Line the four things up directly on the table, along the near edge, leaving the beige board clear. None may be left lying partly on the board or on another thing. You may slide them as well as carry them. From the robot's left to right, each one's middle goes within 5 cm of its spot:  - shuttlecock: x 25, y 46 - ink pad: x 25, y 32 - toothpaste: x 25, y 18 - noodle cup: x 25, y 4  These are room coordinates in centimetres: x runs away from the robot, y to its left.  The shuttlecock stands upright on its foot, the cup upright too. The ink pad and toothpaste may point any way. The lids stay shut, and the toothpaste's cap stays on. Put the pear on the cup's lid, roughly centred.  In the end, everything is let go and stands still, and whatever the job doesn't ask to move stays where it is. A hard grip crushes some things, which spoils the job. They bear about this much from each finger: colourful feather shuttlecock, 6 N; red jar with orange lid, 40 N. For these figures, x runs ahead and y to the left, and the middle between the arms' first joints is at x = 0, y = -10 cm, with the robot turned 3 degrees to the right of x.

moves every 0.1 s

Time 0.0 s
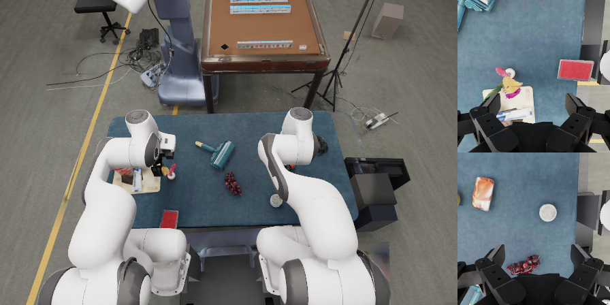C559 R553734372498600496498496400085e553646257 L426731373498600500502500400085e429647255

L500507496499507498500
L499515491498514496500
L498528484497525494500
L498539477495533491500
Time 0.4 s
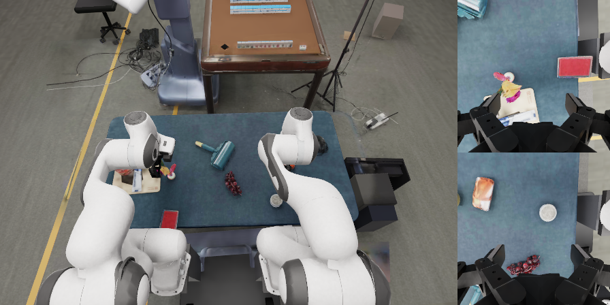C559 R553734372498600496498496400085e553646257 L426734371501600498487498401085e427647255

L498547473493538490500
L498550471493541491500
L497551471492542492500
L496551472491542494500
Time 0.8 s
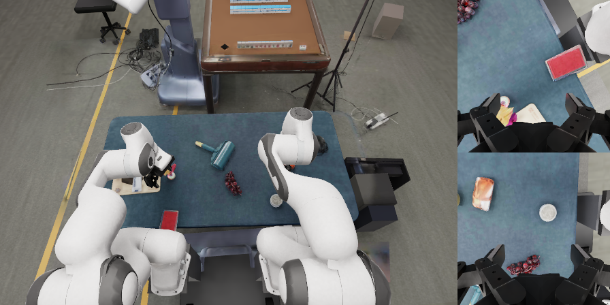C559 R553734372498600496498496400085e553646257 L426745364509599491453496412085e422647255

L495551473490543495500
L495551474489543496500
L494551475489543498500
L494551475488543499500
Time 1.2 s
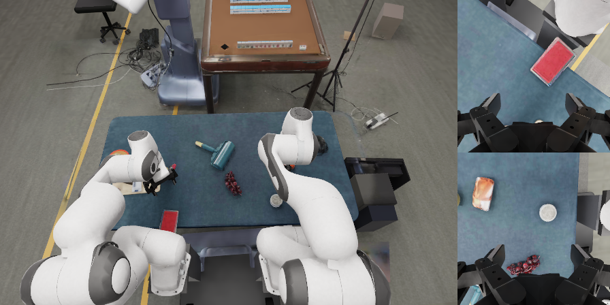C559 R553734372498600496498496400085e553646257 L425758356508597478421493440085e418645261

L493551474488543500500
L493551474487543501500
L493552475488541502500
L493554476489539503500
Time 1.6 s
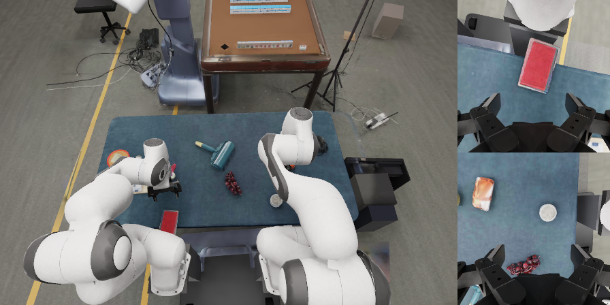C559 R553734372498600496498496400085e553646257 L424772349494594466402488483085e418641275

L493554481491530502500
L494553485493521502500
L494549490495512502500
L493545494496507501500
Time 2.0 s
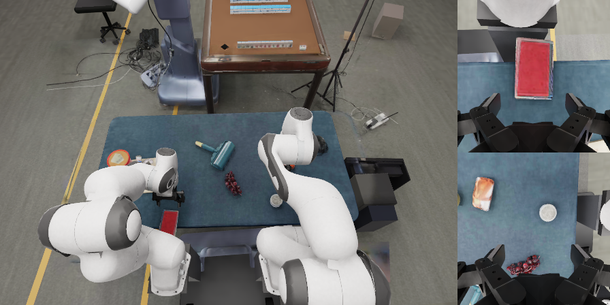C559 R553734372498600496498496400085e553646257 L425786345486592464401487504085e421639289

L493532495497504501500
L493520496497503501500
L495510497498503501500
L496504500
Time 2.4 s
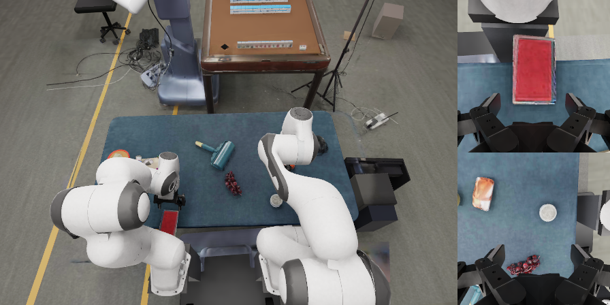C559 R553734372498600496498496400085e553646257 L424792344485591462401486505085e424639298

L496502501
L496501501
L496502501
L496502501
L496502501
L496501501
L496501501
L496501501
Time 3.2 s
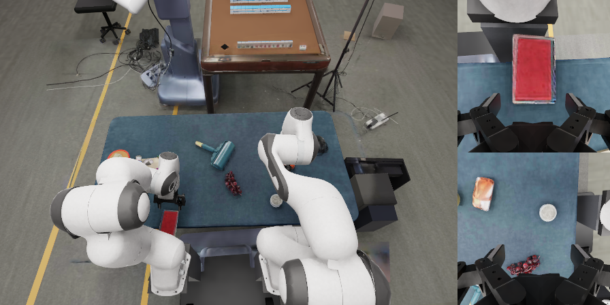C559 R553734372498600496498496400085e553646257 L424792344485591462401486506085e424639298

L497502500
L497502500
L497502500
L498502500
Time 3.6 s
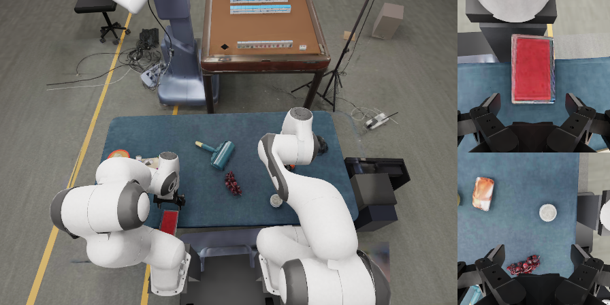C559 R553734372498600496498496400085e553646257 L423792344485591462401486507085e424639299

L498502500
L498510499
L497519497
L497526496
L496529493
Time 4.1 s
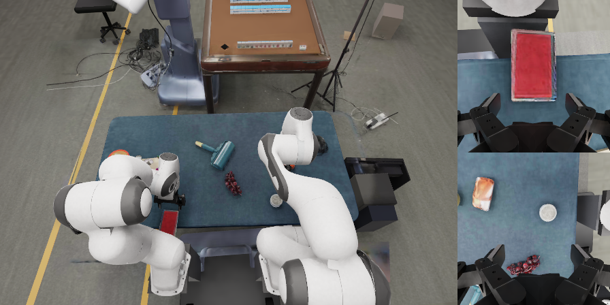C559 R553734372498600496498496400085e553646257 L423795345485592464401487507085e425639302

L496528491
L497524492
L498520493
L499516495
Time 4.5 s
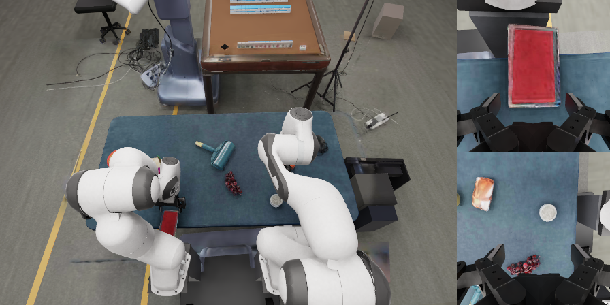C559 R553734372498600496498496400085e553646257 L423801344484591463401486507085e428641311

L500514497
L500513498
L500513498
L500511499
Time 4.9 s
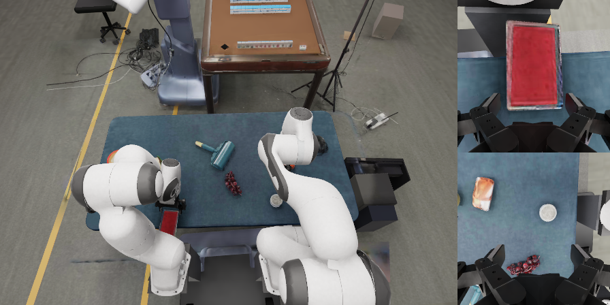C559 R553734372498600496498496400085e553646257 L422804343484591463401486508085e429642315

L501508499
L501506499
L502504500
L502503500
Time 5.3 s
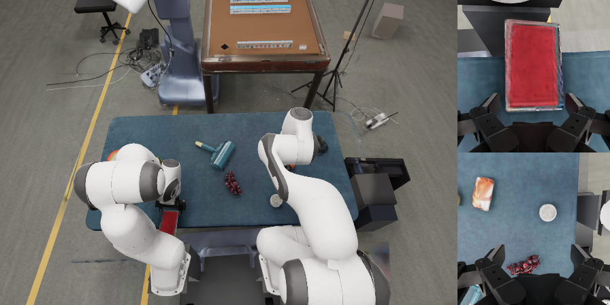C559 R553734372498600496498496400085e553646257 L422805343483591463401485508085e430643316

L502503500
L502503499
L502503499
L502503499
L502503499
L502503499
L502503499
L502503499
L501502500
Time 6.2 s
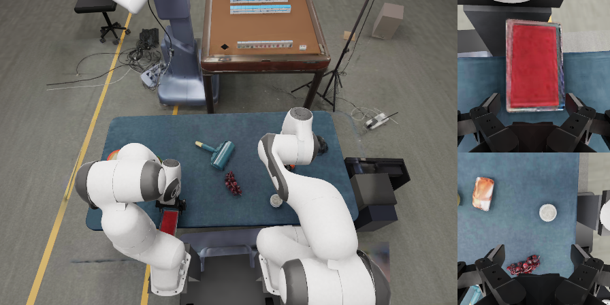C559 R553734372498600496498496400085e553646257 L422806343484591462401486508085e430643317

hold
hold
hold
hold
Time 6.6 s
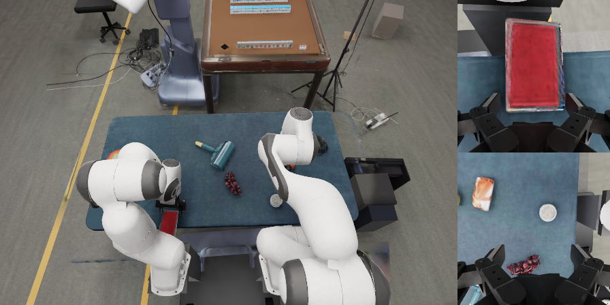C559 R553734372498600496498496400085e553646257 L422806343484591462401486508085e431643318

hold
L498500499500498500500
L494500499
L494500499
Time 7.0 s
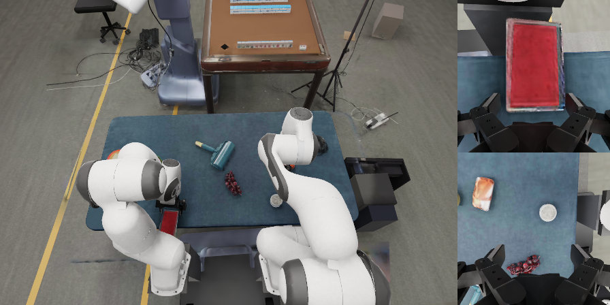C559 R553734372498600496498496400085e553646257 L422806343484591462401486507085e430643318

L492500499500498499500
L490501499500497498500
L490502499500497495500
L490503498500497493500
L491504498500497492500
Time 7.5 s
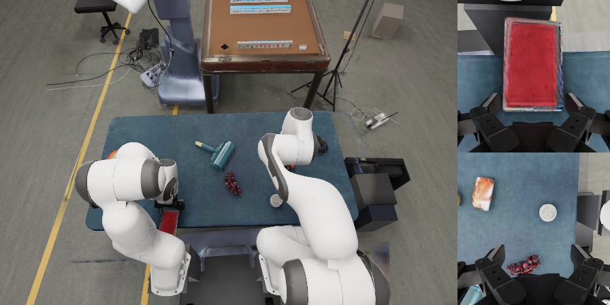C559 R553734372498600496498496400085e553646257 L421806343488592461401490505085e430643318

L491505497499497491500
L493505497499497492500
L494504497499497493500
L495503499500498496500
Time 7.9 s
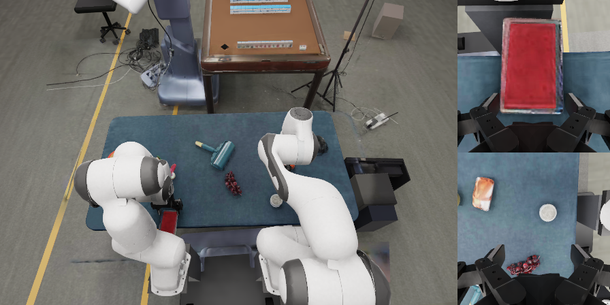C559 R553734372498600496498496400085e553646257 L420808342498592461400499502085e429644320

L496502500
L498501500
hold
hold
hold
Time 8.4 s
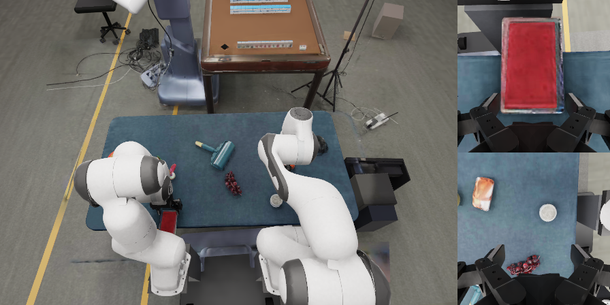C559 R553734372498600496498496400085e553646257 L419808342499592461400500502085e428644320

hold
L498501499500500500460
L498500499500500500460
L499500499500500500460
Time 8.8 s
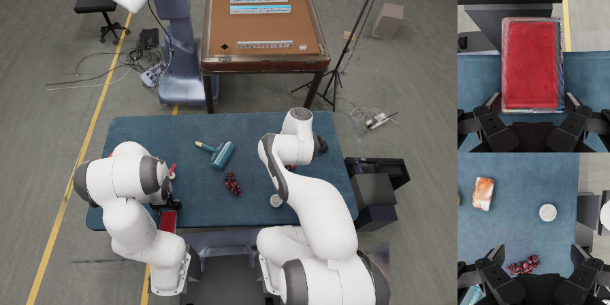C559 R553734372498600496498496400085e553646257 L419808343500592461400500501080e428644320

L499501499500500500460
L500501499500501500460
L500501499500501500460
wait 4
L497493502
L494486506500500500490
L481483513500498500490
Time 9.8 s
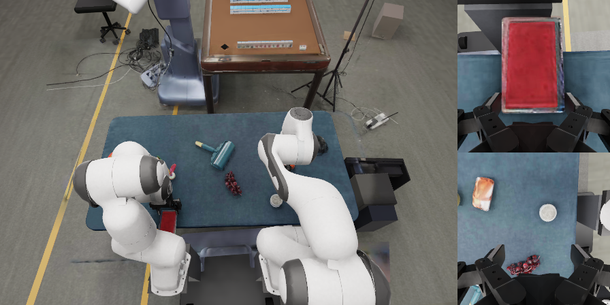C559 R553734372498600496498496400085e553646257 L419808343500592461400500501080e428644320

L469480521500497500490
L455479525499496500490
L447479526499495500490
L440481525499494501490
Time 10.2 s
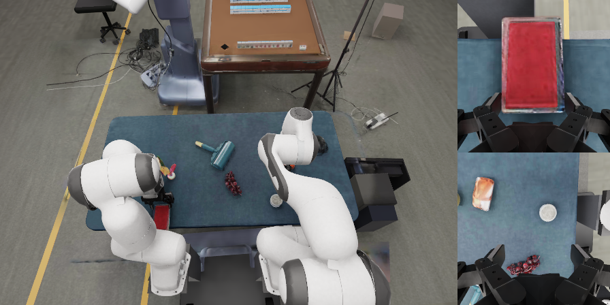C559 R553734372498600496498496400085e553646257 L408804351503593462400501496080e424644320

L435483523499493501490
L432487521498493502490
L430489520497494502490
L438496518496495502490
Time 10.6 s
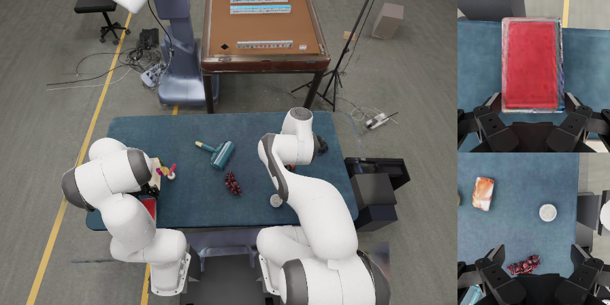C559 R553734372498600496498496400085e553646257 L389801357506593464401502488080e420645322

L446501516496495502490
L465510510496497501490
L481517505496498501490
L493518501497499500490e491513520
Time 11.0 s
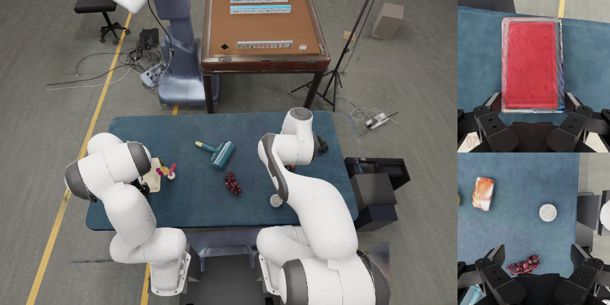C559 R553734372498600496498496400085e553646257 L378804360506592462401500486080e417649330

L499517501e490510515
L500509502
L497501502
L500500500500500500490
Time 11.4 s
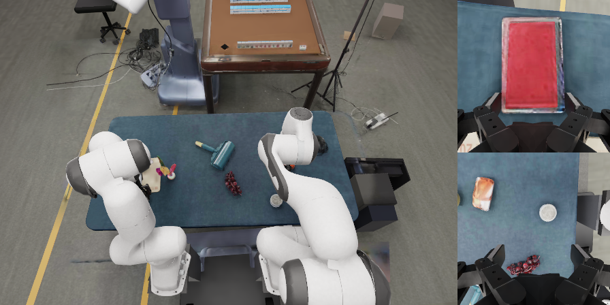C559 R553734372498600496498496400085e553646257 L379808360506592461401501486080e415652333

hold
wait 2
L500500500500500500514
L500500500500500500505
L500500500500500500505
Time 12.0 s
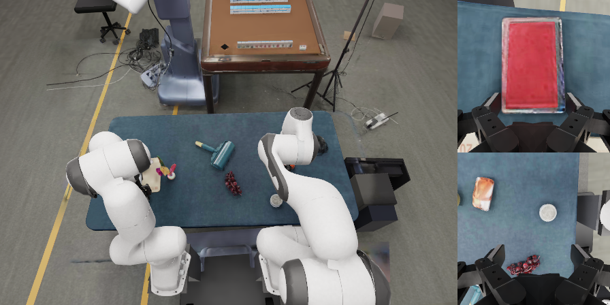C559 R553734372498600496498496400085e553646257 L379808360506592461401501486083e415652333

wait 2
L500498501
L500498501
L500498501
L500498501
L500498501
L500498501
L500486501
L500473501
L502462503499495500500
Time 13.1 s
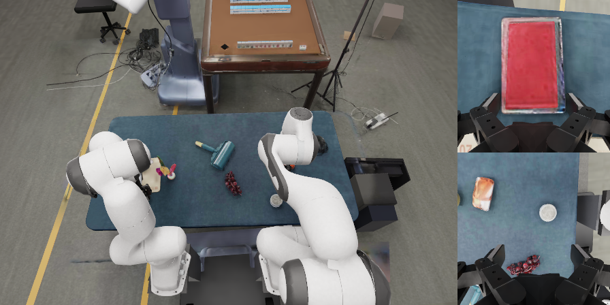C559 R553734372498600496498496400085e553646257 L379807360507592461401502486085e415651333

L504453504497490500500
L508456507493478499495
L511464510490469499495
L514474513487463497492
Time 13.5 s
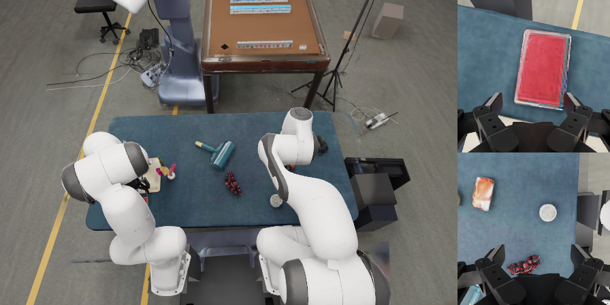C559 R553734372498600496498496400085e553646257 L382798362518589459406503467080e415649329

L513482514486460496500
L511487515485459495493e486513518
L508491514485459493500e482515519
L508492514485459491493
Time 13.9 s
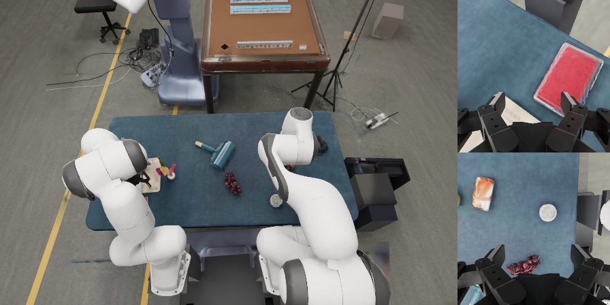C559 R553734372498600496498496400085e553646257 L387794367541582461427504432073e413651332

L509491515486458490500
L511489516487459489493
L512487517489459488500
L513486517490459487493
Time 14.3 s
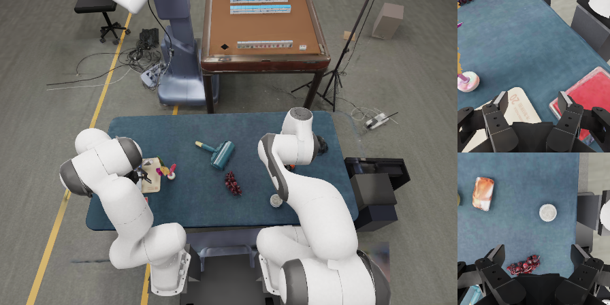C559 R553734372498600496498496400085e553646257 L390794372562574473457504410066e408655336

L513485517491459486500
L512484516493460485484
L513484515495460484487
L515484513496460484488
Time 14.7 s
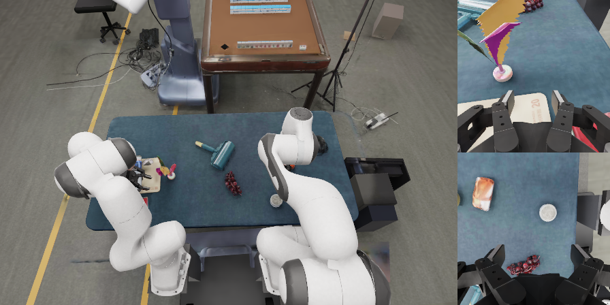C559 R553734372498600496498496400085e553646257 L393792379577563500497504400050e403657335

L517483510498459483500
L519483509499460483500
L520482509501461484500
L525490510501470487500
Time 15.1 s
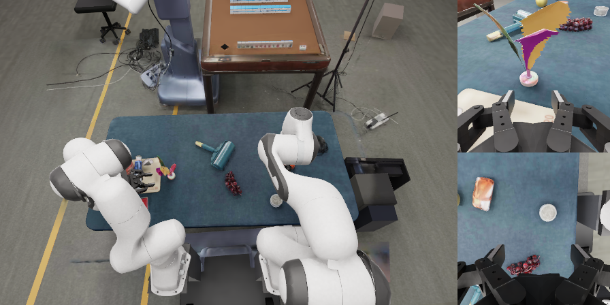C559 R553734372498600496498496400085e553646257 L397792385578550538543502410050e400657334

L530498512501478490500
L531505512501488494500
L529510511501494497500
L520507506
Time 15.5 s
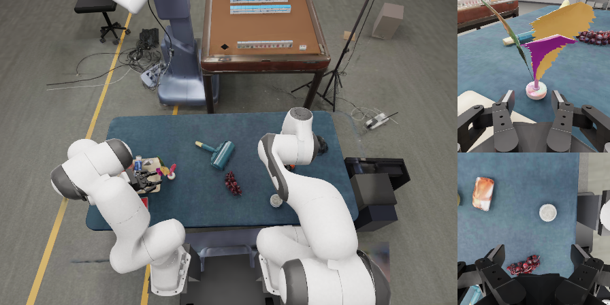C559 R553734372498600496498496400085e553646257 L404795390574545550556500417050e400657335

L512503502
L506499499
L503495499
L503494500
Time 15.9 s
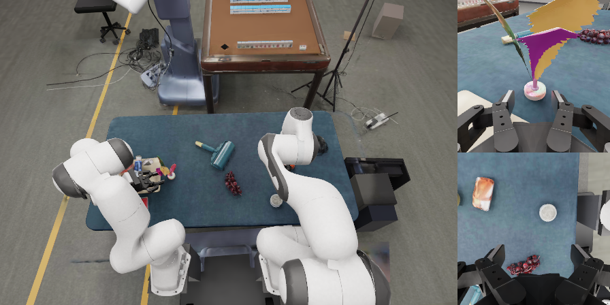C559 R553734372498600496498496400085e553646257 L405797390574544550556500417050e400658336

L503494500
L503494500
L503494499
L512494504
L520494508
L528495511
L532496511
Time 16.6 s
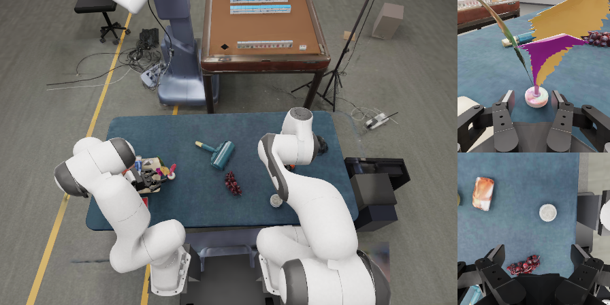C559 R553734372498600496498496400085e553646257 L408797392574544551556500417050e401658337

L529497509
L524498507
L519498506
L517500505
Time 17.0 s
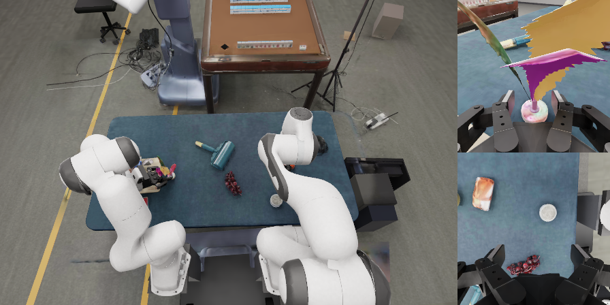C559 R553734372498600496498496400085e553646257 L416798396575544550556500417050e404659339

L512499502
L509499500
L505498498
L503498497
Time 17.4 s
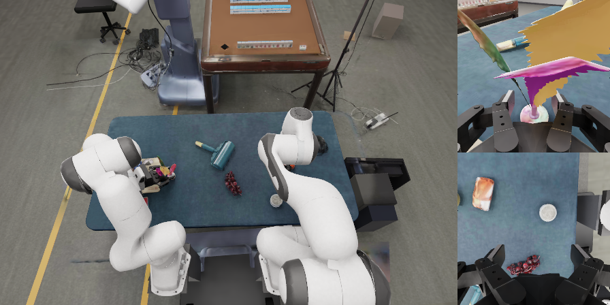C559 R553734372498600496498496400085e553646257 L418798398574544550556500417050e405659339

L503498497
L503498497
L503498497
L503498498
L502497499
L502497500
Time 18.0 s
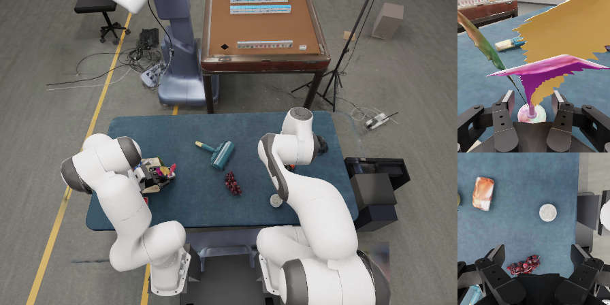C559 R553734372498600496498496400085e553646257 L418798397574544550556500417050e405659339

L501497500
L501497500
L501497500500501499460
L501497500500501499460
L501497500500501499460
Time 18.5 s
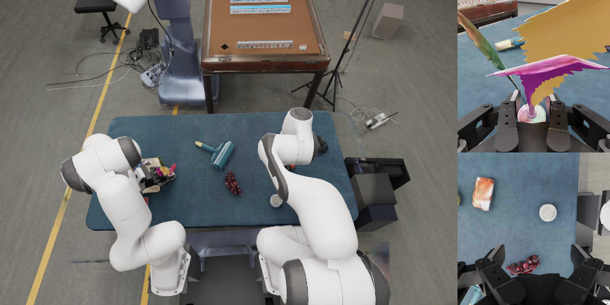C559 R553734372498600496498496400085e553646257 L418798397574544550556500417034e405659339

L501497500500500499474
L501497500500500499488
L501497500
L501497500
L501497500
L501497500
L501497500
L501497500
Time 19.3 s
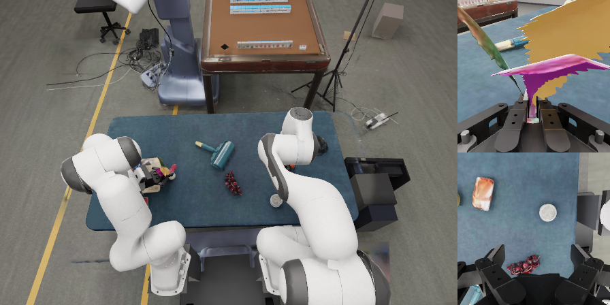C559 R553734372498600496498496400085e553646257 L418798397575544550556500417008e405658339

L501497500
L501484499
L501472499
L489458490500507500500
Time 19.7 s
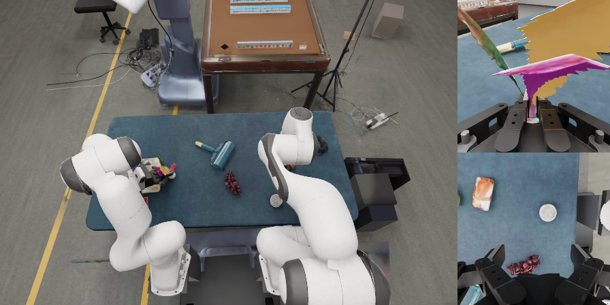C559 R553734372498600496498496400085e553646257 L419797397575543551556500417008e405658338

L478448481500514500500
L459441469499522501500
L443439462499527501500
L430445458499531501500
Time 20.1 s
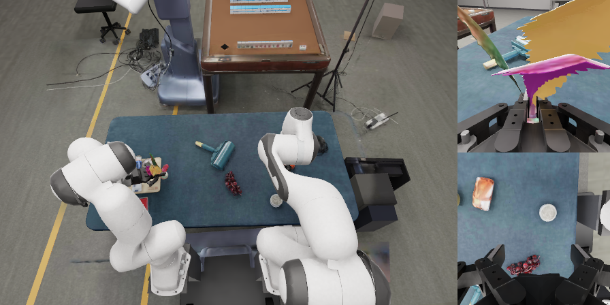C559 R553734372498600496498496400085e553646257 L413782390583542536539501408008e406651328

L424454456499534501500
L420472454498537502500
L418487453497540502500
L416504452498543502500
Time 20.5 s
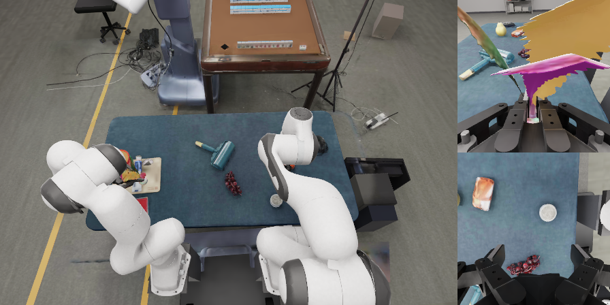C559 R553734372498600496498496400085e553646257 L393766374590543507506503400008e401651324

L414517452497544501500
L414532453497544501500
L414541454497543500500
L418551457497541500500
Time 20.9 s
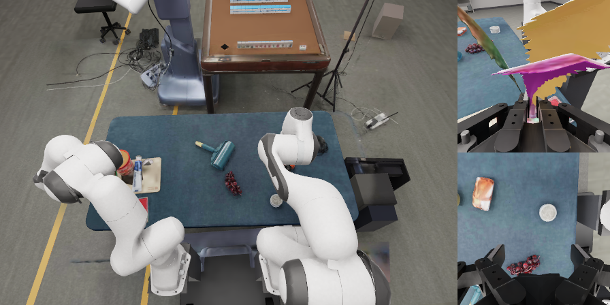C559 R553734372498600496498496400085e553646257 L371770358584545469465502407008e392661334

L421555459497538499500
L431555466497533499500
L437554471498529500500
L454546482499520500500e474539511
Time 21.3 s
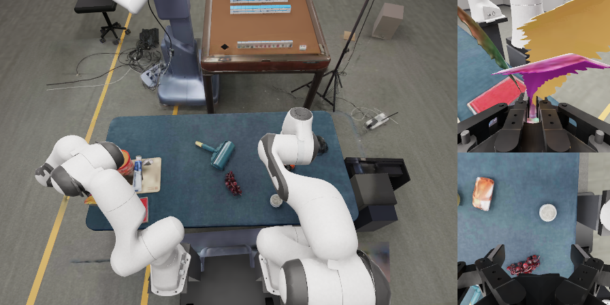C559 R553734372498600496498496400085e553646257 L353787345568543441434501425008e384676344

L468538491499512501500e477530504
L478529498500507501500
L481523500500504502500
L482515500500504502500
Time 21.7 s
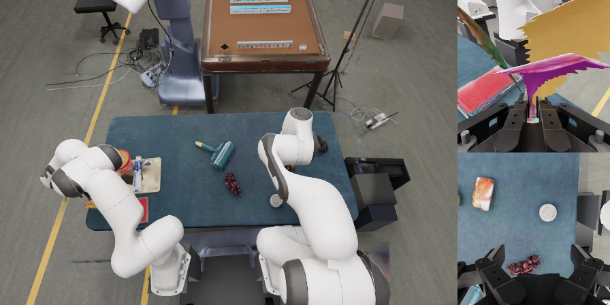C559 R553734372498600496498496400085e553646257 L350794343565542437430502429008e380682345

L483510500499504503500
L484507500499504503500
L485506500499503503500
L485506500499503503500
L485506499499503502500
L485506499499503502500
L486506499499503502500
L486506499499503502500
L486506499499503502500
L486506499499503502500
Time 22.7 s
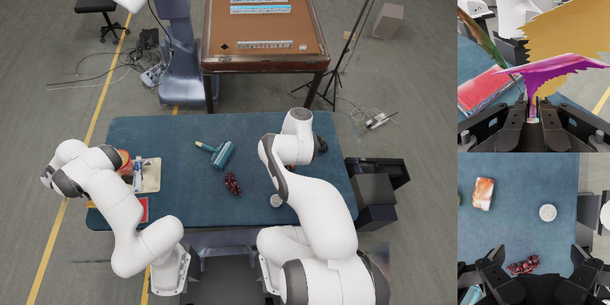C559 R553734372498600496498496400085e553646257 L350795344565543437430502429008e380683345

L486506499499503502500
L487506499499503502500
L491505500
L495504500
